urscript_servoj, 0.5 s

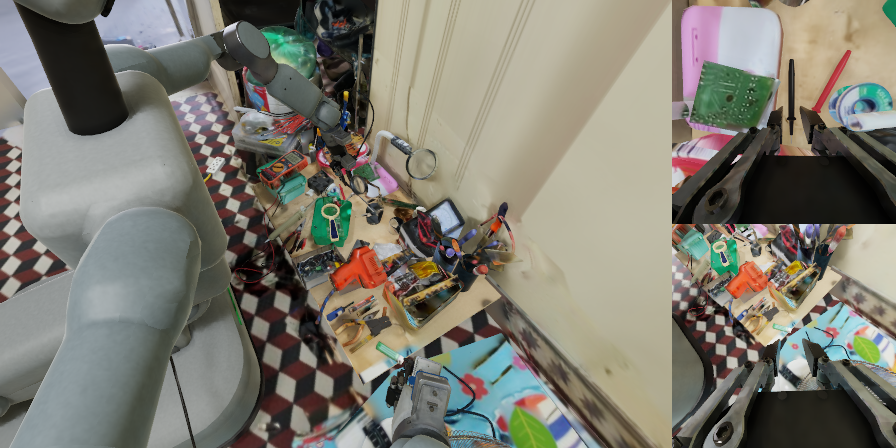R joints 4 -23 -68 112 51 -8 -40, 305 -406 256, 42 44 -80, 72 -69 0, 32. L joints -16 -55 110 -49 -56 -4 34, 584 321 20, 18 -24 -95, -97 -19 -14, 23. Camera 92 -487 955, 30 54 -79, 88 -47 1
servoj([0.0775, -0.3969, -1.1810, 1.9563, 0.8887, -0.1481, -0.6922]) # right
rq_move(174) # right
servoj([-0.2879, -0.9648, 1.9152, -0.8496, -0.9762, -0.0684, 0.5998]) # left
rq_move(197) # left

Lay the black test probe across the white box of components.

rq_move(170) # right
servoj([-0.2663, -0.9775, 1.9113, -0.8192, -0.9808, -0.0790, 0.6044]) # left
rq_move(255) # left
